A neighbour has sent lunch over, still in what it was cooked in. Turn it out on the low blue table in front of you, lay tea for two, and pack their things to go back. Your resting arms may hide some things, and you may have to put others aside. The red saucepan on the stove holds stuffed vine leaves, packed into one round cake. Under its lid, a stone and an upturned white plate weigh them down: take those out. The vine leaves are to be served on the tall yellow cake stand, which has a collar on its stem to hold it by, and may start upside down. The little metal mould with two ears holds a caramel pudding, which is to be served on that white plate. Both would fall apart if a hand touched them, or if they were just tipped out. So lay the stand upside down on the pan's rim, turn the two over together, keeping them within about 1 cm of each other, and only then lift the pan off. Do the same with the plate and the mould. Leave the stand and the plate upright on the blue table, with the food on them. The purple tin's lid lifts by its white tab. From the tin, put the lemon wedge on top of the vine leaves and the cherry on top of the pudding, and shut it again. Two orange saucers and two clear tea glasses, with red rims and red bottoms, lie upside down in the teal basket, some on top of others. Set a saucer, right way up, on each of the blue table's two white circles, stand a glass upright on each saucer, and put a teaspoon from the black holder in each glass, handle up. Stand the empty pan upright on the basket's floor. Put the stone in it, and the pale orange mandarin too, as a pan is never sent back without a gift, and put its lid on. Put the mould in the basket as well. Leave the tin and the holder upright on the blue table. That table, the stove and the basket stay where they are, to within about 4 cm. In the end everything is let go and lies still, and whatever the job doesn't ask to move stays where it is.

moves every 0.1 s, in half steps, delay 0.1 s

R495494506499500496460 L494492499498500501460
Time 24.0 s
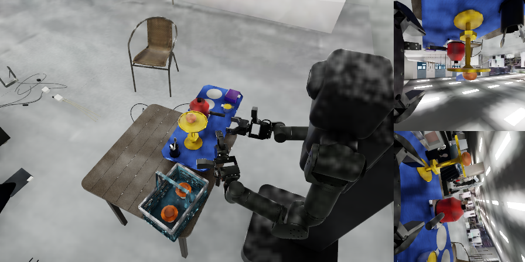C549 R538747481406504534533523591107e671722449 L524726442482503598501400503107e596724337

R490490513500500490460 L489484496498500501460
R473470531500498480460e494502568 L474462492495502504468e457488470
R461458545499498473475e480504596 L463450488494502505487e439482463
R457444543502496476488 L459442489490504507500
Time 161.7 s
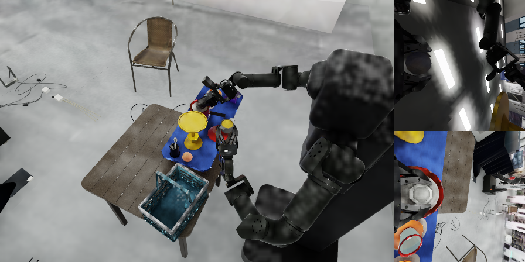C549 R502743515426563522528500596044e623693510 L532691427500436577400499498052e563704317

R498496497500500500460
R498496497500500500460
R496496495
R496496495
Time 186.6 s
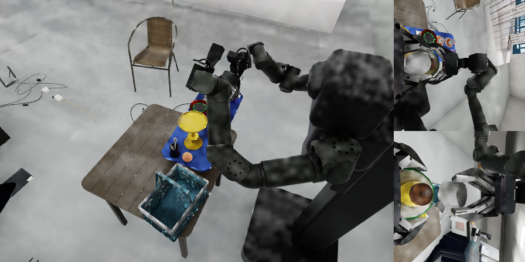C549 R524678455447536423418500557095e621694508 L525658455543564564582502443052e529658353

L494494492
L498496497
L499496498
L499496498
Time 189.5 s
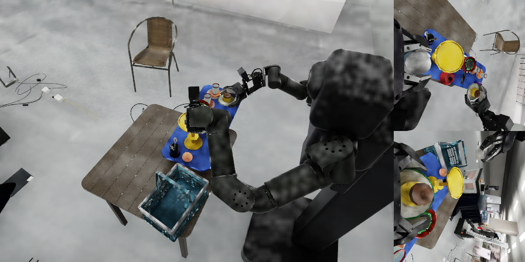C549 R534718494411535470468500595095e661711495 L499697430502580561600494504052e534673335

R516556548499522498490 L479568476492480496490e511524492
R515554549499522498490 L478568474492478499490e511522492
R515554549499522498490 L475568471490478497490
R515554549500524500490 L477568473492480496490
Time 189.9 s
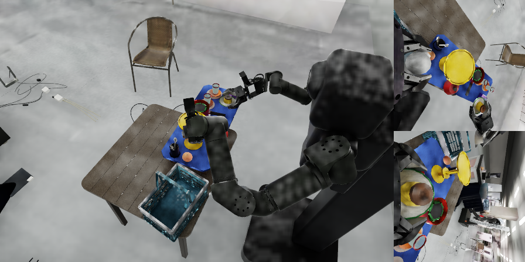C549 R537729504408536484483500598095e666714489 L494709425494583556598494519052e536679334

R516554548500524500490 L478568474493482498490
R515556546497522500490 L481570475493482498490
R515554549497522500490 L481570475492482496490
R515554549499524498490 L481570475492482496490e510518497
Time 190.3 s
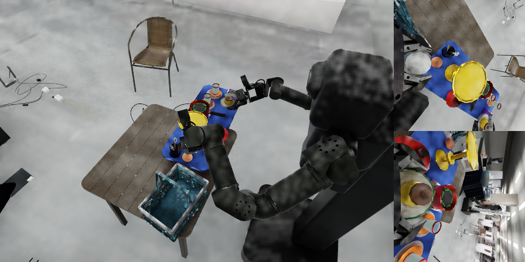C549 R539739514406535499499500600095e668716484 L489722420488585550595494532052e539684334

R516554548499524498490 L479568476493482498490e510516497
R514550542500520500490 L475568471492482499490
R513546540500520500490 L479570473492482496490
R510540533499518498490 L480570477493482498490
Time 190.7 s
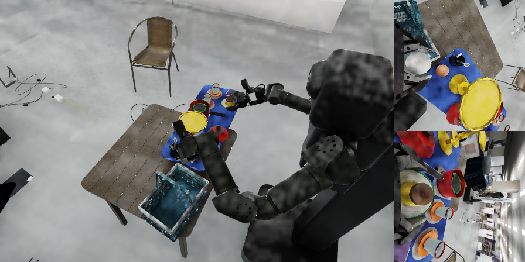C549 R542747522407535511512500599095e668718479 L484733415483588545590496543052e541688334

R508536527497516500490 L480568477493482498490
R505528519498510501490 L482570476493482498490e508512504
R504526512e499498506 L481568475493482498490e504508502
R502522509e501496512 L479568469490482497490
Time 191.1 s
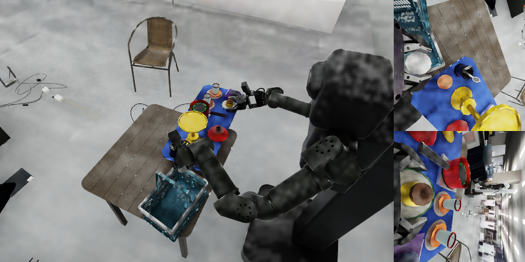C549 R543755527409535519521501598095e667719477 L479747410477590537583498556052e543692336

R502522506 L481568475493484498490
R500520503 L483570481493482498490
R498518501 L482570476492480499490
R497518500 L487570487495486496490e502508519
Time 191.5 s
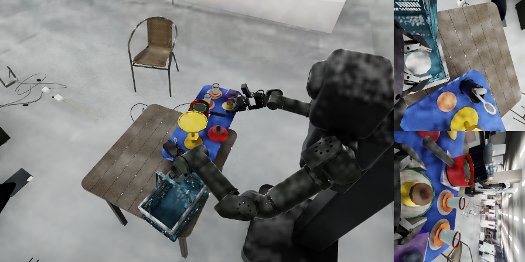C549 R544758528409536520521500598095e667719478 L474758405473592530576501565052e545694338

R498518497 L490572490498490497490e499502516
R498516497 L491566492496496498490
R499512498 L496562498
R499506498e502496509 L500552503
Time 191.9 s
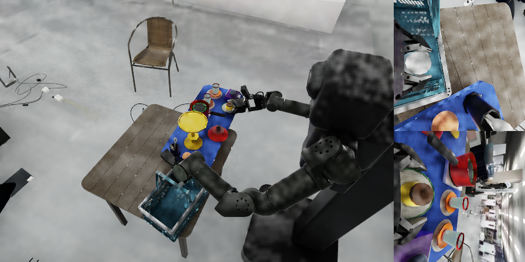C549 R544762528409536520521500598095e666719478 L471772403473592527572501569052e545696342

Re503496510 L501546502
L501538504
L502534506
L501528504
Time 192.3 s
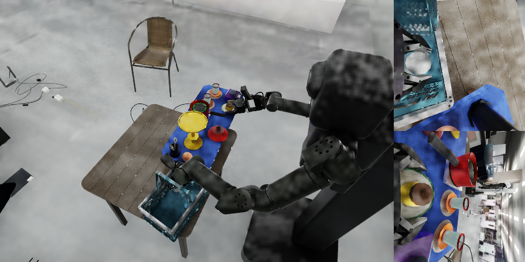C549 R544762528409536519521501598095e666719479 L471779403473593527572501570052e545697345

L502524503
L502522503
L502520503
L502514503
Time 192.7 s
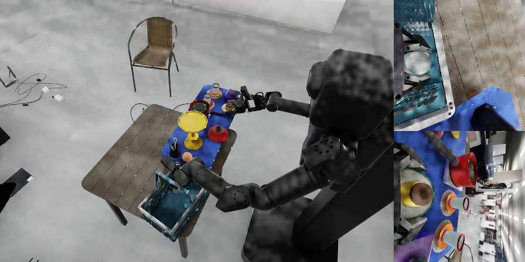C549 R544762528409536519521501598095e666719479 L470784404473593527572501570052e546697348

L501514502
L502516503
L504516502
L502512503
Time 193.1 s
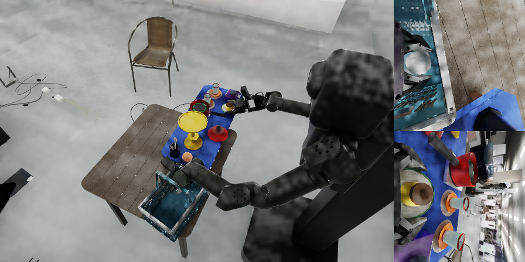C549 R544762528409536519521501598095e666719479 L470786404473593527572501570052e546697350

L501510502
L501506502
L503504500
L502504503
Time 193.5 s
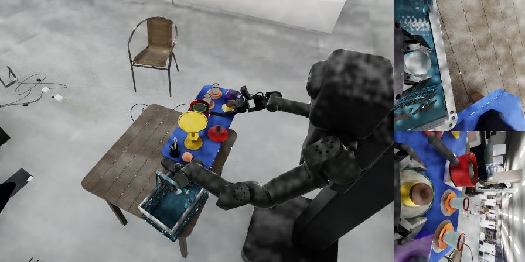C549 R544762528409536519521501598095e666719479 L470787404473593527572501570052e546697350

L502504503
L504502502
hold
hold
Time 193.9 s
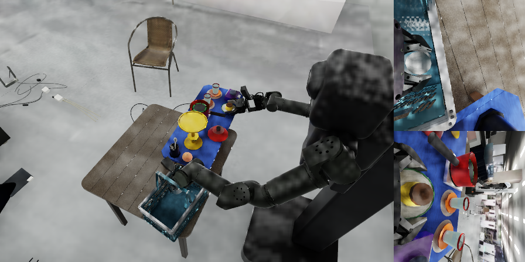C549 R544762528409536519521501598095e666719479 L470787404473593527572501569052e546697351

L502504496
L502504496
L503504498
L503504498
L502504499
L502504499
L502504499
hold
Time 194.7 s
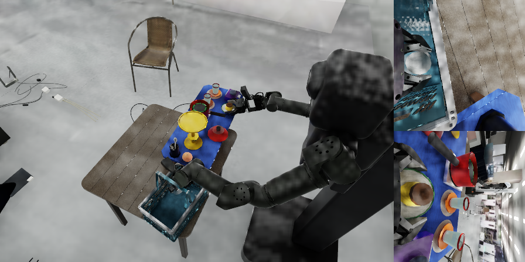C549 R544762528409536519521501598095e666719479 L470787404473593526572501570052e546697351

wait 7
R500504500
R500506500
R499508498
R497506500
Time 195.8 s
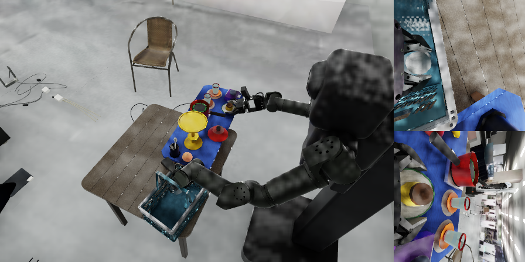C549 R544763528409536520521501598095e666719479 L471788404474593526572501569052e546697351

R497506500
R496506498
R498508497
R498510497
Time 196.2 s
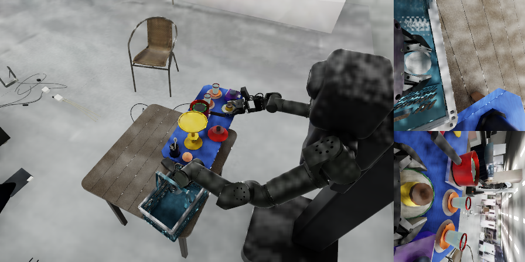C549 R544764529409535520521500598095e666719479 L471788404474593526572501569052e546697351

R500500500
R500500500500500500490
hold
hold
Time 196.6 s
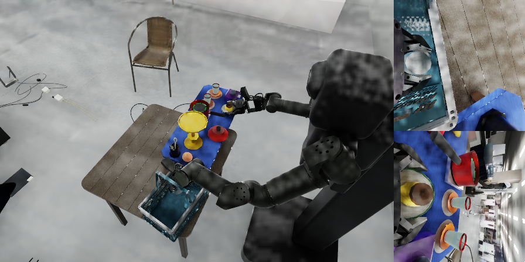C549 R543764529408535520521500598095e665719479 L470788404473593526572501569052e546697351

hold
hold
R499500498500500500514 L500500500500500500520
R500500500500500500512 L500500500500500500520
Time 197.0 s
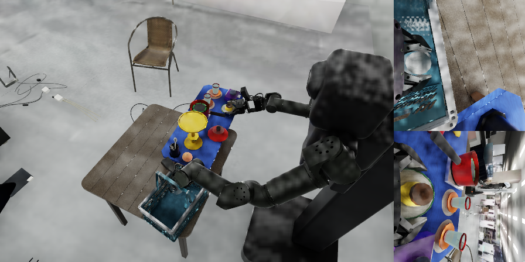C549 R543764529408535520521500598096e665719479 L470788404473593526572501569052e546697351

R500500500500500500511 L500500500500500500517
R500500500500500500505 L500500500500500500505
hold
hold
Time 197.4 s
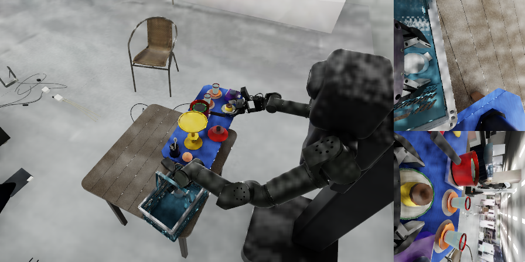C549 R543764529408535520521500598107e666719478 L470788404473593526572501569070e546697350

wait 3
R506496498 L502492499
R515492496 L502484499
R532482493 L502464493
R547474492 L503450490
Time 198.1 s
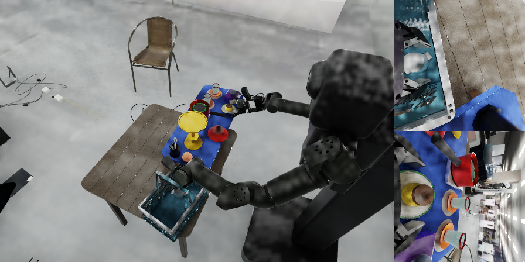C549 R546762527408535519521500598107e669718477 L471784404474593526572501569070e545697348

R556466490 L504434492
R560462489 L508428494
R552450483500500500460 L511430502500510507487
R543440477500502497460 L515434506500522513487
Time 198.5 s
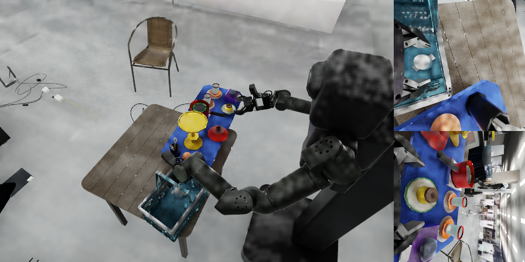C549 R556755525408534520521501598104e678716476 L472772404473592527573502568068e545696342

R514440469500502497460 L524442509497530515490
R490444464500502497476 L528444511498534517500
R464460462499504498489 L528444514496534518500
R445474461499504498500 L525444513496534521500
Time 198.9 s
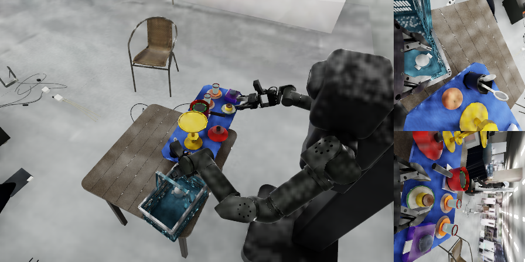C549 R557744519410537523524500597058e682714474 L478758408469589533586512549057e545692332

R437482460497504500500 L526442518497534520500
R436484463500504500500 L527442515496534521500e487458457
R442488467500504500500 L524444515496532521500e488456461
R449488469499502498500 L524446515496532521500
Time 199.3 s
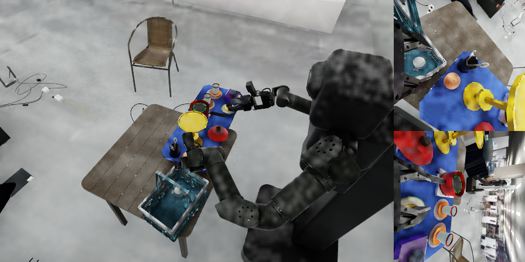C549 R547742513411539525528500596057e675718474 L483748412466586539593524529057e543687325

R456490476e464508512 L518460514495532524500
R463490481500502500500e470504513 L515472513495532524500
R471496485 L514488509494532522500
R475500484499502498500 L510494507494532522500
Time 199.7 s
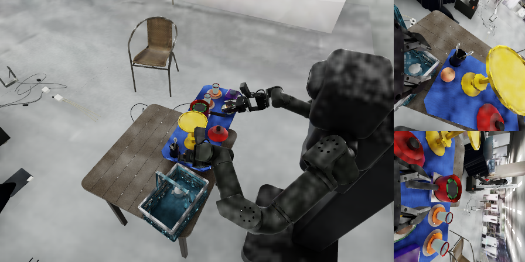C549 R538741508412540527529500596057e667720474 L487740416461580546591542504057e542680319

R479502486 L509500506494530522500
R480500487 L508500507494528522500
R482500489e487500513 L509502508494528522500
R482502489499502498500e485498514 L509502508495530524500
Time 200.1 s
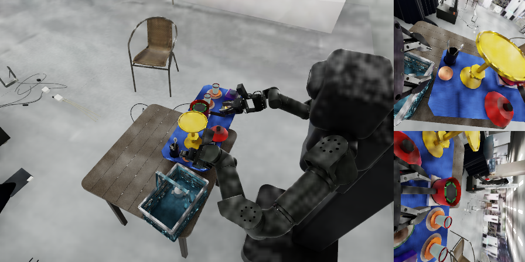C549 R535741506413540528531501595057e663721474 L488740418459576551583554486057e543677315

R482502489 L510502507494530525500
R483504488 L509502506494528525500
R490502493 L509502508494526525500
R496500498 L508502507494526525500
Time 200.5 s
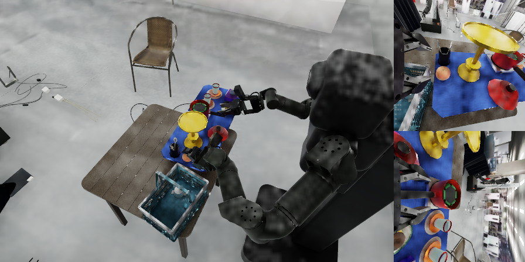C549 R532742504413541528531501595057e661721475 L490739421457570557566567467057e543675313

L508502507494526525500
Re502494516 L505502506492526526500
Re503494518 L506500508493524528500
L506500508493524528500
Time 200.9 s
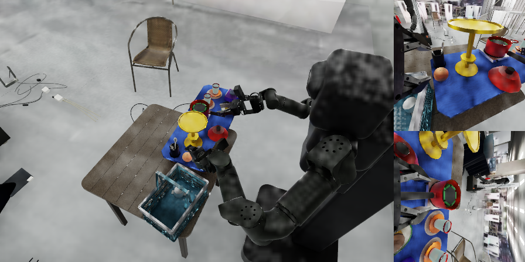C549 R532742504413541528531501595057e661721476 L492739423456563563542577452057e543674312

L508502507493524528500
L505502506493524528500
L506502508493524528500
L504500509495522529500
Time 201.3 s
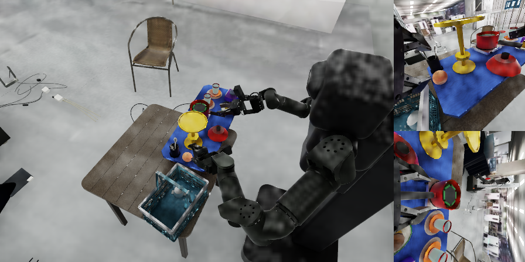C549 R532742504413541528531501595057e661720477 L493739425456558568519580444057e543674312

L506500508495522529500
L508502511495522529500
L508500511493520530500
Re501496512 L508500511493520530500
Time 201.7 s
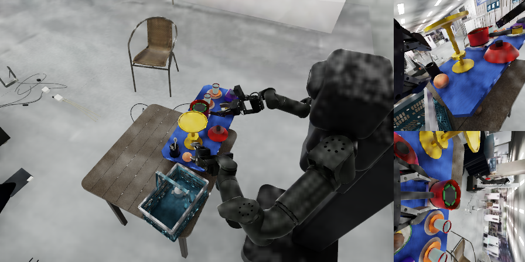C549 R532742504413541528531501595057e661720478 L494739427455551573491579439057e543673313

Re503496513 L508500511493520530500
L507502512493520530500
L508500514494520532500
L508498514494520532500
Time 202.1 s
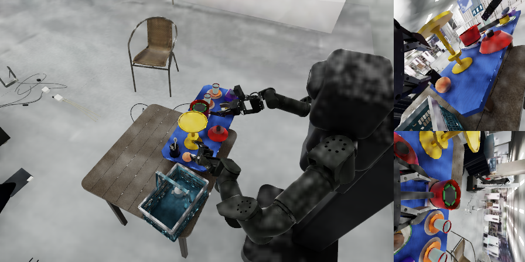C549 R532742504413541528531501595057e661720479 L496738430455544577465571439057e542674314

L506496518494518532500
L505494524494516532500
L507494525495516534500
L507494525495516534500
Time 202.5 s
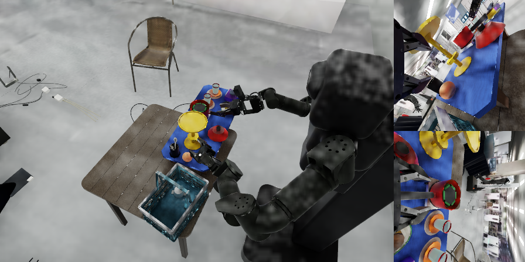C549 R532742504413541528531501595057e661720479 L498737435456536582438554443057e540674317

L507496525494516532500
L505494526495514534500
L505492526495514534500
L507494525495512534500
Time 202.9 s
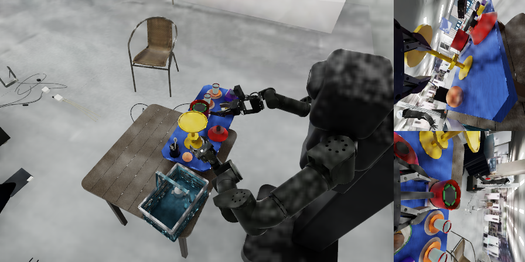C549 R532742504413541528531501595057e661720479 L499736439457529585423538448057e539675321

L504494522496510531500
L506496521497510525500
L505494519497508522500
L503494518497506522500
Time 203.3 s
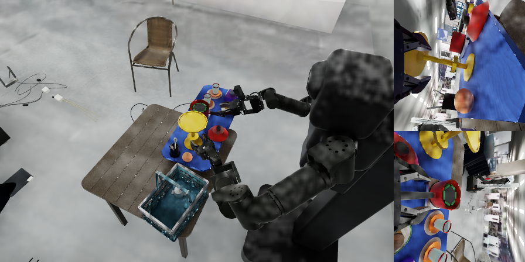C549 R532742504413541528531501595057e661720479 L500734444458522588413517454057e538677325

L501496512498504514500e502510506
L501498512498504514500e504510505
L501496512499506516500
L503498510498504514500
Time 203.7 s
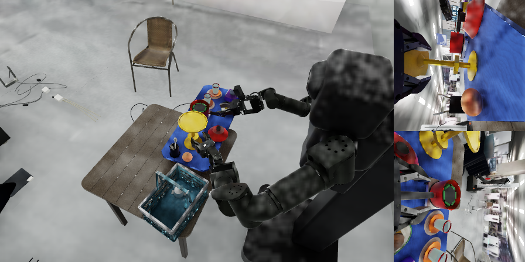C549 R532742504413541528531501595057e661720479 L500734447459519589410506457057e538678327

L503498508498502511500
L503500508500504510500
L501498504
hold
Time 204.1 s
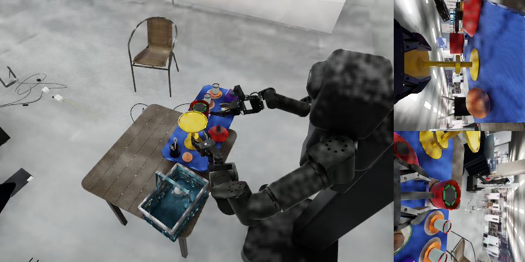C549 R532742504413541528531501595057e661720479 L500733448459516590409498459057e537678329

hold
hold
R500506500 L499502506
R498512501 L496504511
R492524503 L490506523
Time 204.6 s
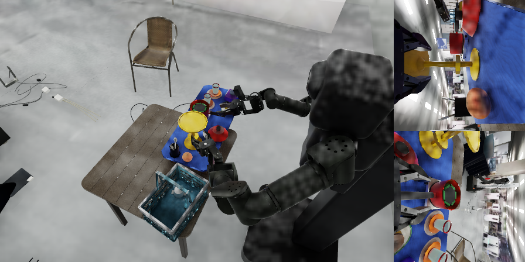C549 R532743504413541528531501595057e661720479 L500734449460516590409498460057e537679330

R486532505 L484504532
R484530505500498500500 L484502535
R484524505 L484504532
R484520505 L486504528
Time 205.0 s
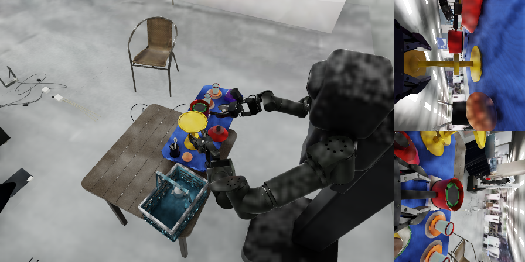C549 R529749506413541528530501595057e659720479 L497735455460516590409498460057e537680336

R485518504 L489502526
R486514501 L491502522
R487512503 L492502519
R484510502e486498508 L492502516
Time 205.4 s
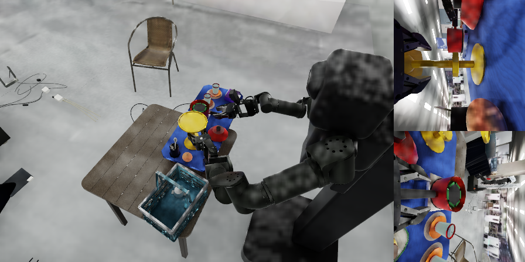C549 R527751507413541528531501595057e657720479 L496735459460516590409498460057e536682340

R486510501e487498510 L493502513
R490506503 L496502511
R494504502 L494502512
R494502502 L493502513
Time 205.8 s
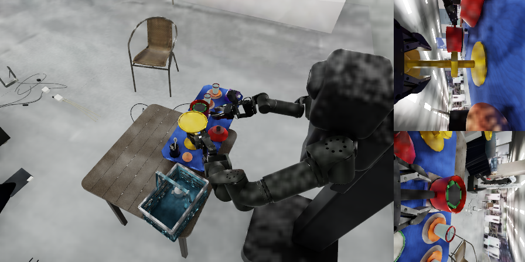C549 R524753507413541528531501595057e654720481 L494736462460516590409498460057e537682343

R494502499 L494500509
R497500500500498500460 L498500507
R500500497500498500460 L496500505
R500500500500498500460 L496500505500498500460
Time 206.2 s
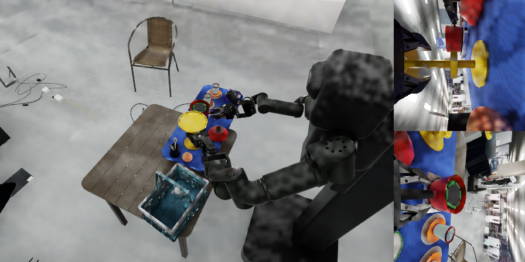C549 R523753507413541527530501595037e654720481 L494736463460516590409498460057e537683344

R500500500500500500473 L497500502500498500460
R500500500500500500479 L498500501500500497460
R500500500500500500479 L497500500502500499474
R500500497500500500479 L500500500500500500482
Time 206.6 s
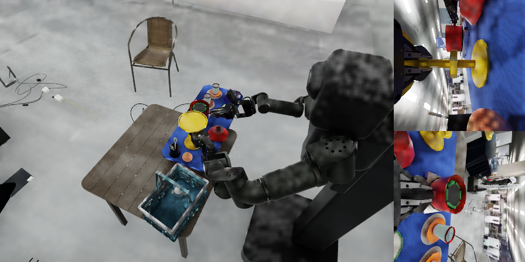C549 R524753507413541527530501595022e654720481 L493736464460516590409499459019e537683345

L500500500500498500482
L500500500500498500482
hold
hold
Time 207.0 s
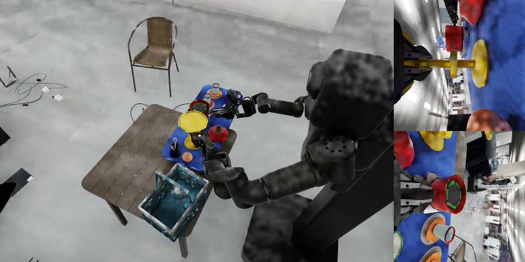C549 R524753507413541527530501595022e654720481 L494736464459516590409499459019e537683344

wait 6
L497490500
L497482500
L497458500
L493434500
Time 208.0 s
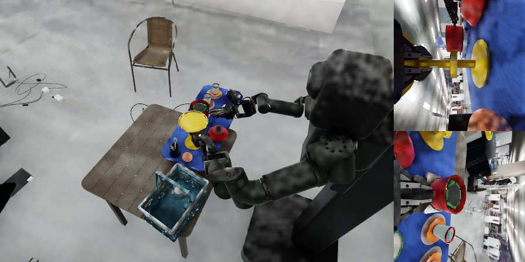C549 R524753507413541527530501595022e654720481 L494735464459517590409499459019e536682343

L488416501508502491490
L486410501515500481490
L489438498510500487490
R500496500 L492440499511500484490
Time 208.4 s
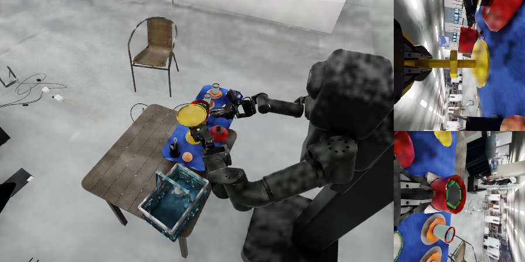C549 R524753507413541527530501595022e654720481 L493721464461516591409510459019e534676339

R498490501 L490430497516500475490
R500492503 L488434501515500483490
R500478503 L486436498514500482490
R501466504 L490428497515502473490
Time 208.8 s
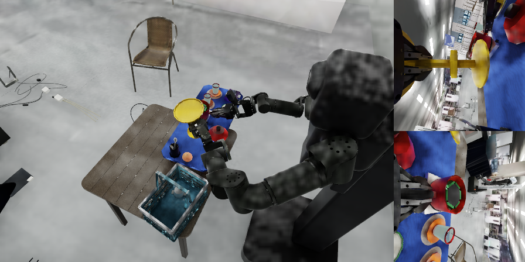C549 R524752506413542526529501596022e654720481 L492713463463515592413528461019e534672335

R499470506 L489434498513502485490
R507462502 L489430498515500483490
R512448496 L490426497517500472490
R517446492501490502490 L489420498517502477490
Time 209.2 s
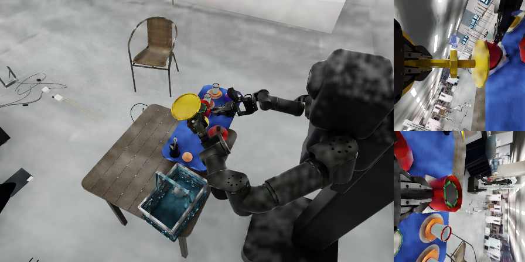C549 R525745505413542526529501596021e655719483 L491701463466513593419547464019e533669332

R518458491501482502490 L489432498512502483490
R521466494501480502490 L492448496511502484490
R520466490501478502490 L493444498512502486490
R533454480501472502490 L490430497513500477490
